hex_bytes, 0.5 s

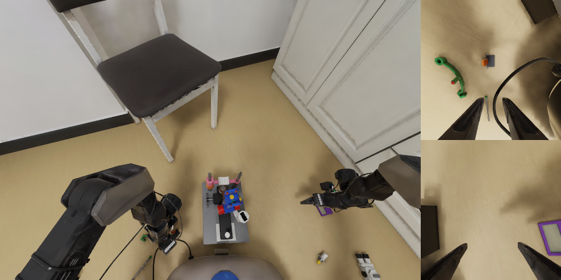R 432 736 112, -38 93 1, 93 38 -3, 76. L -185 712 -30, -13 94 -30, 75 -10 -65, 29. Camera 823, 0 86 51, 100 0 0

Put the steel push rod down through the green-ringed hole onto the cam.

798A5071E5FA7EE68C3256CA75E9EE8CD64572FB29
